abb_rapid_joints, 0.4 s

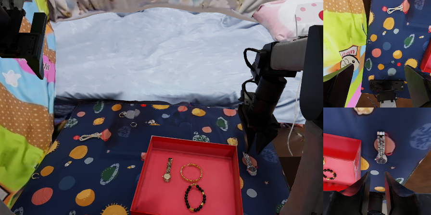R joints -7 105 76 -64 -6 -5, 287 -252 64, -2 10 -99, -4 -99 -10, 24. L joints 11 84 111 -87 5 11, 273 276 312, 50 2 -86, -1 -100 -2, 87. Camera -160 2 549, 79 -2 -61, -2 -100 0
T_ROB_R: MoveAbsJ [-7.0,104.6,76.4,-63.8,-5.5,-4.8], vmax, fine, tool0;
T_ROB_R: g_MoveTo 23.5;
T_ROB_L: MoveAbsJ [11.2,84.4,111.3,-87.0,4.7,10.7], vmax, fine, tool0;
T_ROB_L: g_MoveTo 87.0;

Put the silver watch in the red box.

T_ROB_R: MoveAbsJ [-7.7,107.2,74.6,-59.1,-6.5,-6.6], vmax, fine, tool0;
T_ROB_R: g_MoveTo 23.9;
